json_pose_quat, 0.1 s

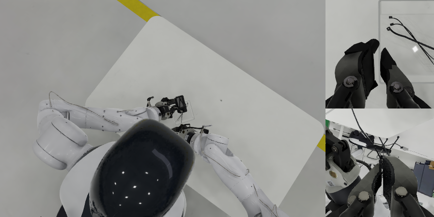R 264 37 151, -10 71 -70, -90 -37 -24, 1. L 375 97 105, 70 -20 -68, -54 -77 -33, 1. Camera 120 -34 1454, 15 12 -98, 61 -79 0
{"right": {"position": [0.264, 0.037, 0.151], "rotation": [0.300, -0.791, 0.473, 0.245], "gripper": 0.001}, "left": {"position": [0.375, 0.097, 0.105], "rotation": [0.036, -0.854, 0.335, -0.397], "gripper": 0.001}}

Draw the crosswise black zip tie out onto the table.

{"right": {"position": [0.271, 0.009, 0.147], "rotation": [0.263, -0.810, 0.484, 0.201], "gripper": 0.000}, "left": {"position": [0.373, 0.097, 0.099], "rotation": [0.028, -0.855, 0.332, -0.397], "gripper": 0.000}}
